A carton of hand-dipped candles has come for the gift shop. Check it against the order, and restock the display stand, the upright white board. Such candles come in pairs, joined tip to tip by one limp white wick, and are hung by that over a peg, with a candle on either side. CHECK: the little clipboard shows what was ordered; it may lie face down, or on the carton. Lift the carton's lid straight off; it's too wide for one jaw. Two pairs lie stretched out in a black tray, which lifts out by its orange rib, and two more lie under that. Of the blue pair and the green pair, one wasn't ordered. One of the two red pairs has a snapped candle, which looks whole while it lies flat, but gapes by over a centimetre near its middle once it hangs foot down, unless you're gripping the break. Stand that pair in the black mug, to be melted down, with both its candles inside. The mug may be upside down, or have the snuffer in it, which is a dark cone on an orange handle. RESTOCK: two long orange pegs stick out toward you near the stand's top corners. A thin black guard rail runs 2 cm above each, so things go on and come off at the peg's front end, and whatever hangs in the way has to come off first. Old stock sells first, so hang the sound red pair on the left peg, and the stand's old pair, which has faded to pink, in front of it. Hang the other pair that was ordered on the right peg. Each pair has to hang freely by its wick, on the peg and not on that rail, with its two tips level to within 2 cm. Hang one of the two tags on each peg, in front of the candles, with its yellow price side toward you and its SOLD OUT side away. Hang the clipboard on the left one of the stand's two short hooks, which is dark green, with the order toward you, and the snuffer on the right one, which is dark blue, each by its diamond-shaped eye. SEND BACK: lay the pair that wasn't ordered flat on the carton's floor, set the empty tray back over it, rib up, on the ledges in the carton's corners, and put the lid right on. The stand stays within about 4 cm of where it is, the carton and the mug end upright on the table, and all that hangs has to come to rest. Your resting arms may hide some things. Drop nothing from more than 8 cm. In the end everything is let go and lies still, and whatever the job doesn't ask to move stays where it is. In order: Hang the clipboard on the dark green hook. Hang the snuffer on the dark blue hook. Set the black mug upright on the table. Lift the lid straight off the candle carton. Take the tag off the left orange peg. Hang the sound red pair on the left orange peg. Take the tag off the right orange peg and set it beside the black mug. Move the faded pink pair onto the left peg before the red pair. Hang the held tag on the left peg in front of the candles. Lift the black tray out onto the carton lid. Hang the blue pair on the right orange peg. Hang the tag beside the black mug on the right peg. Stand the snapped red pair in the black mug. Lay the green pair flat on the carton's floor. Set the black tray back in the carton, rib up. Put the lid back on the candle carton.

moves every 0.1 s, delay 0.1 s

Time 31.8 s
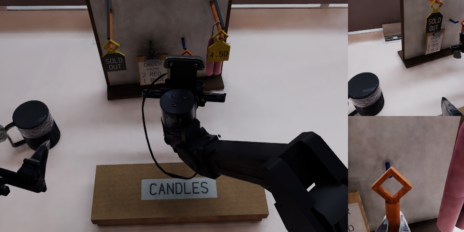C555 R505651387509511599600501490011 L435627330527527593596500472086

R500510512497500498490
R500510512
R500511511
R500511511
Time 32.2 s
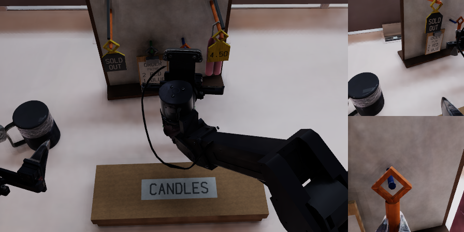C555 R504651391509512599600500491011 L435627330527527593596500472086

R500513510
R500515509
R500514509
R500512510
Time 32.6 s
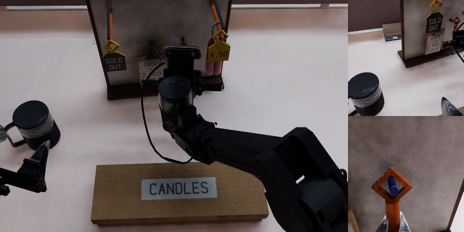C555 R504653395509512599600500490011 L435627330527527593596500472086

R501510509
R501509507
R501509503
R501509501
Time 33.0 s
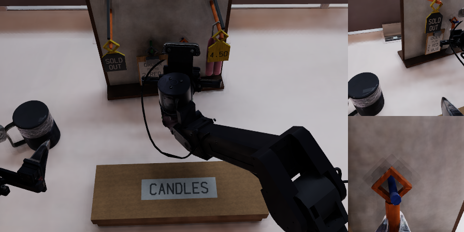C555 R504654398509512599600500490011 L435627330527527593596500472086

R501509501
R501509501
R501509501
R501507500
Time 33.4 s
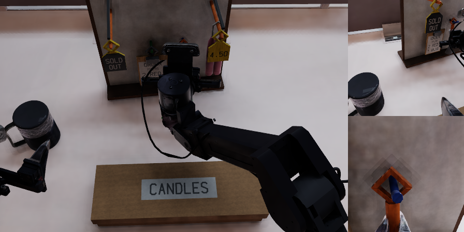C555 R503655398509513599600500491011 L435627330527527593596500472086

R501503500
hold
hold
R500501500500500500519 L498503504497499501500
R501501500500500500519 L496507509494499502500
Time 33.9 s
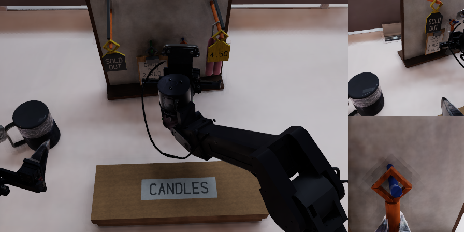C555 R504656398509514599600499491011 L435627330527527593596500472086

R500500496500500500515 L490515518486498504500
R499499492 L486522524480497506500
R497495482 L483528531474497508500
R496488474 L481534534470497509500
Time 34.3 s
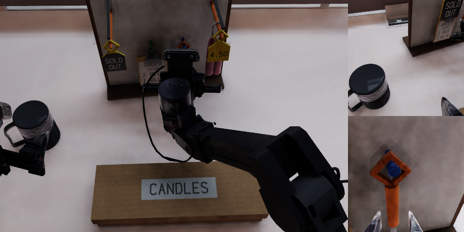C555 R504659397509516598600498491029 L432631337523542588597499475086

R501483470 L479536535468498509500
R507483469502499502500 L479537533467499509500
R521482470501498502500 L482533527470500508500
R529480470500497502500 L484529521473501506500
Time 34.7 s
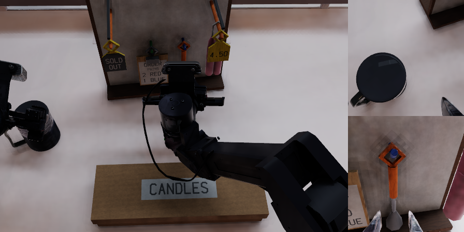C555 R504656386508516598600497493029 L425643354515574565597500478086

R536476466500495502500 L488521512480501504500
R541476461499493502500 L492515505485501503500
R542475459499492502500 L497508499491501502500
R542476459499492502500 L498504497496500501500
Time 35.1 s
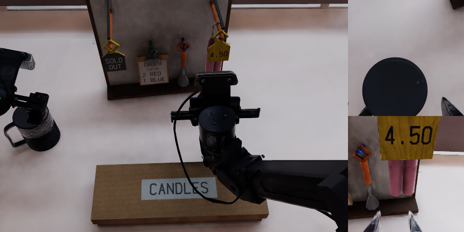C555 R518650372502519598600497499029 L420651362511589543597500477086

R541479458499492501500 L499502496
R542482457497492500500 L499501497
R541483457497491500500 L499501497
R541484457496491500500 L499501497
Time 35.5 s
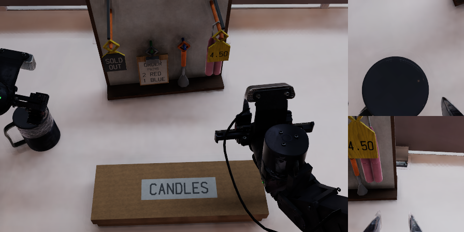C555 R538639354492521598600500508029 L420652362510591541597500477086

R540486456496491499500 L500501497
R540488456495491499500 L500501498
R535491460495492499500
R530495465495492499500
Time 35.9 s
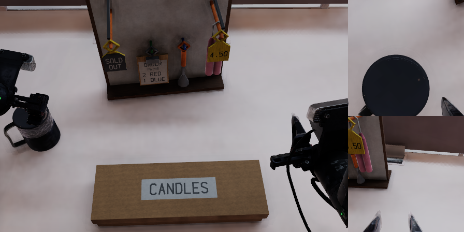C555 R555631338483522596599500517029 L420652362510591540597500477086

R520499474495493499500
R511502482496494500500
R503503491497496500500
R500500497
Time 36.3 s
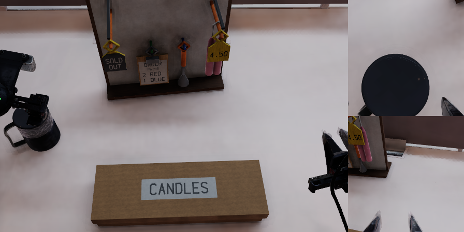C555 R563629329478526594597501523029 L420652362510591540597500477086

hold
hold
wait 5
L500503502
L501506505
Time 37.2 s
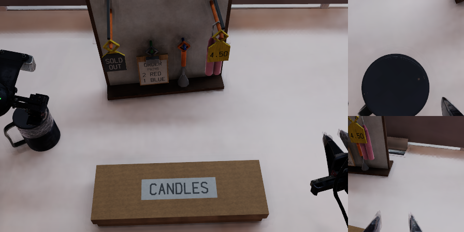C555 R563629329476527593597501525029 L420652361510591540597500477086

L501511508
L501517510
L501519508
L501520505
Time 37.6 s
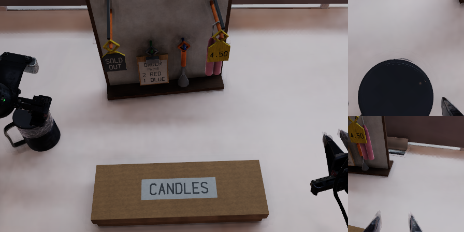C555 R563629329476527593597501525029 L420656363510591540597500477086

L501518504
L501518503
L500514503
L500510503
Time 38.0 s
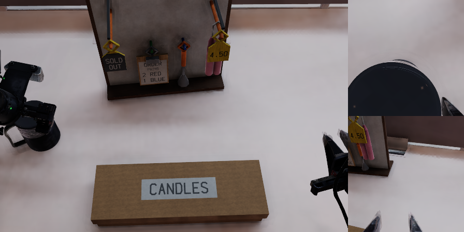C555 R563629329476527593597501525029 L420663363510591540597500476086

L500505503
L500503503
L500503502
L500503502
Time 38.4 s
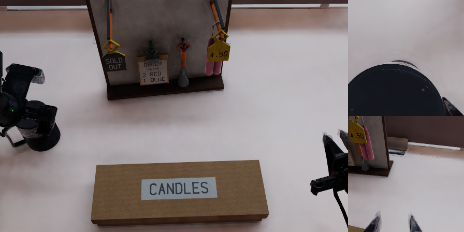C555 R563629329476527593597501525029 L420664364510591540597500476086

L500502502
L500502502
L500502501
hold
hold
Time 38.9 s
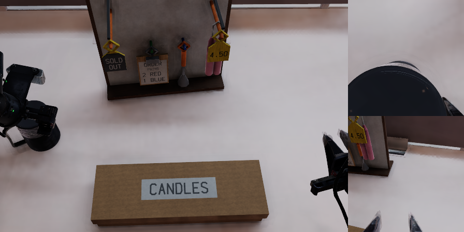C555 R563629329476527593597501525029 L420665364510591540597500477086

hold
hold
R497500501498499503540 L500500500500500500460
R494500502496498506540 L500500500500500500460
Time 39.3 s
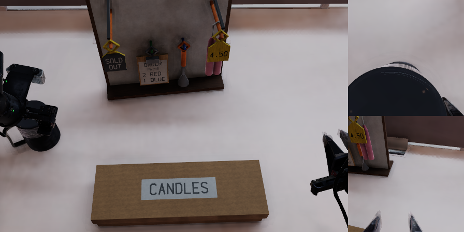C555 R563629329476527593597501525029 L420665364510591540597500477086

R486499505492495513540 L500496500500500500460
R480498508488492519527 L500493500500500500460
R473498510484490525515 L500484499500500500460
R470498510481490528500 L500475499
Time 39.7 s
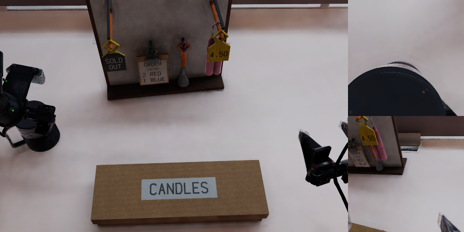C555 R558629332464532588593520531086 L420664364510591540597499477076

R469497510478490529500 L500466496
R468497509476490529500 L500461492
R468497509474491528500 L505467490502498498490
R469497508473491527500 L511474490503496495490
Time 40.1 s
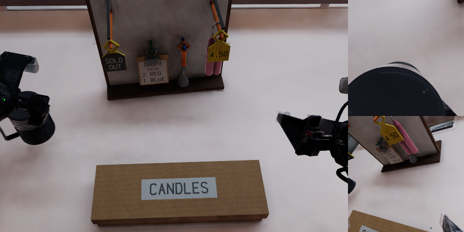C555 R548628336444537575578554532088 L420655363510591540597500477076

R470497508472492526500 L522482492506491488490
R469496508471492525500 L532486494508488482490
R469496507469492523500 L543485497511484475490
R470496507469492522500 L548482500512482471490
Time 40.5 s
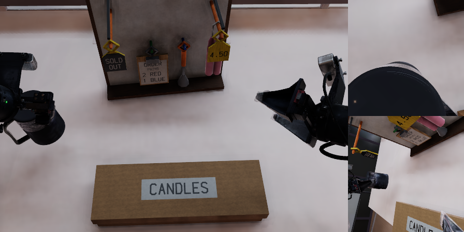C555 R537627341425538555552584514088 L426649359516588545599490487076

R474497505471492519500 L550480500511482468490
R477497504474493517500 L550479501510483466490
R483497502480495512500 L550478500508485464490
R488497500486496508500 L550477500506488462490
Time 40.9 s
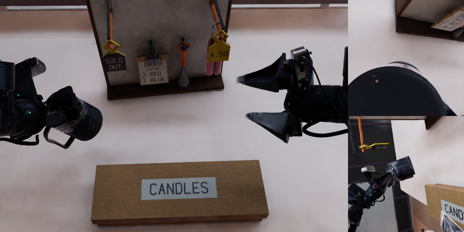C555 R526626345412533533529594483088 L446645356535571561587451507076

R494498498492498505500 L550477499503491461490
R497499497496499503500 L550476499501493461490
R498499497 L550476498499496461490
R498500498 L549474497498498461490
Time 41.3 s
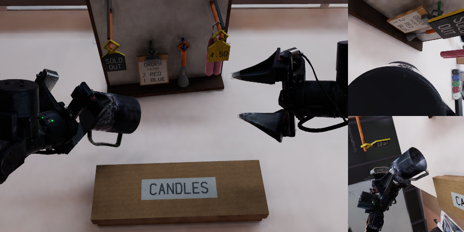C555 R524625345409531529524594475088 L461641354552553567559421516076

R498500497 L549475496495501462490
R498500497 L548477495493504462490
R499500498 L548477495491507463490
L548476494490509464490
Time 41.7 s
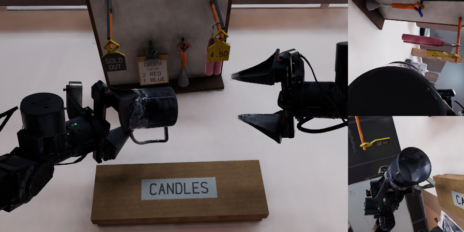C555 R524626345409531529523594474088 L478637352571530564518405525076

L543476494491509468490
L537477494491509472490
L526479496494507479490
L518481497497506485490
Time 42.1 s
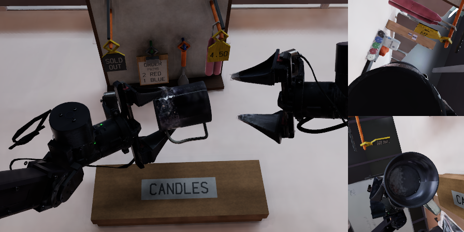C555 R524625344409530528523594474088 L495634351584510553485410540076

L508485499501503491490
L504488500502502495490
L501489500503501497490
L501491500503501498490
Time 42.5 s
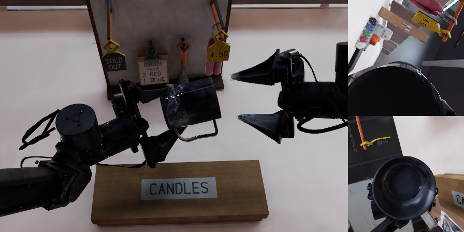C555 R524625344409530528523594474088 L499632350587502550476414546076

L501491500503500499490
L501491500503500499490
L501492500503500499490
L500494500
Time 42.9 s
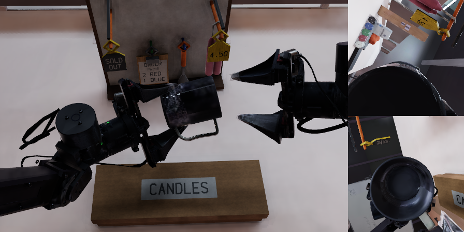C555 R524625344409530528523594474088 L499631350587501549475414545076

L500495499
L500497500
hold
hold
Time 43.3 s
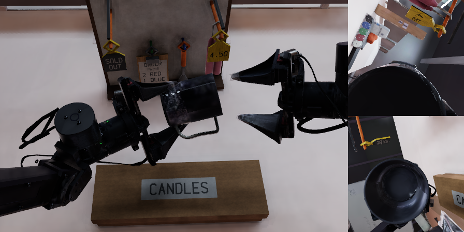C555 R524625344409530528523594474088 L499630350587499549475414544076

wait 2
R497501501
R494502501
R487503503501501499500
R483506506500502498500
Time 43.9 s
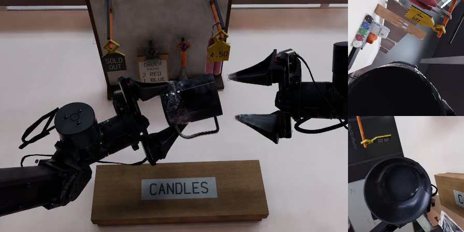C555 R522625344409530528523594475088 L499630350587499549475414543076

R482507509500503498500
R484508510500503498500
R486507509
R488507509
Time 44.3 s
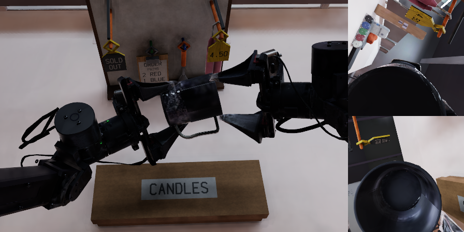C555 R515627345409531528524594475088 L499630350587499549475414543076

R489506509
R489506509
R492504508
R495503507
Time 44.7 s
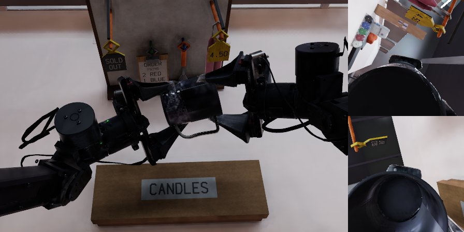C555 R510629347409531528524594475088 L499630350587499549475414543076

R498501506
R499501505
R500501504
R501502504
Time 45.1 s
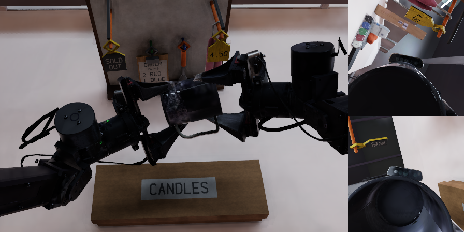C555 R509629347409531529524594475088 L499630350587499549475414543076

R501501504
R501502504
R501501503
R500501502
hold
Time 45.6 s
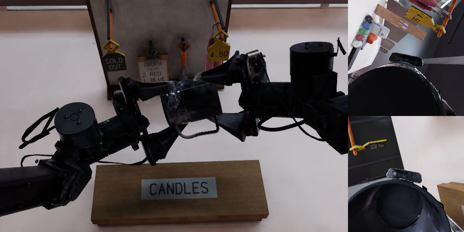C555 R509630348410532530525594475088 L499630350587499549475414543076

hold
hold
R500500500500500500460
R500500500500500500460
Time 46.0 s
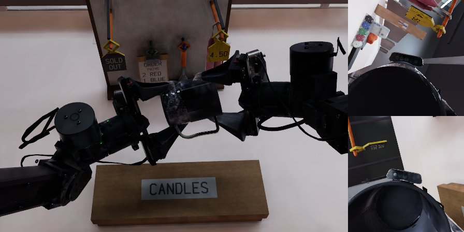C555 R509630348410532530525594475083 L499630350587499549475414543076

R500499500500499500460
R500499500500500500460
R500499499500500500460 L500502499
L500501499
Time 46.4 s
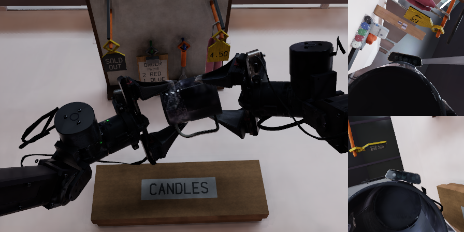C555 R509630349410532530525594475077 L499630350587499550474413543076

hold
L501501499
L500501499
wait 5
L500501499500501500515
L500501499500501500515
L500501499500500500512
L499500502
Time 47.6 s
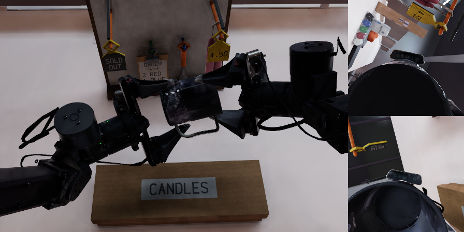C555 R509630349410532530525593475077 L499630349588499548475414544088

L499499503
L500499502
hold
L496499501
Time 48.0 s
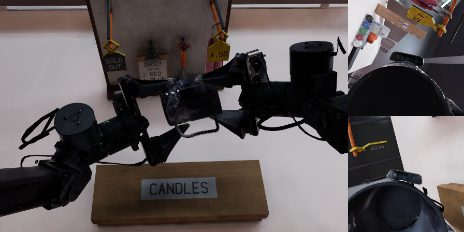C555 R509630349410532530525593475077 L499630350587499549475414543089

L493500501
L485503499
L480504497
L475505496
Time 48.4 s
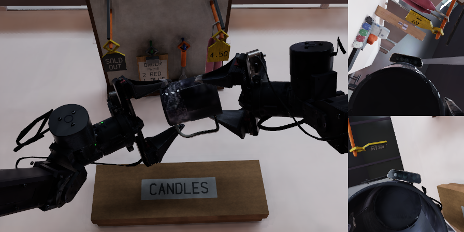C555 R509630349410532530525593475077 L497631350587499550475414543089

L473505496
R501500500 L474504495503500502500
L477502494506498504500
R506499501 L479499493512495510500
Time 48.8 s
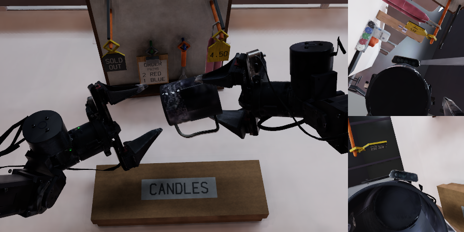C555 R509630349410532530525593475077 L485633349586500551475412541089

R511498501 L479498492517493514500
R519499502502501497490 L474499493521490519500
R524500503504503494490 L471502493523488523500
R534506505507506487490 L470502492523488526500
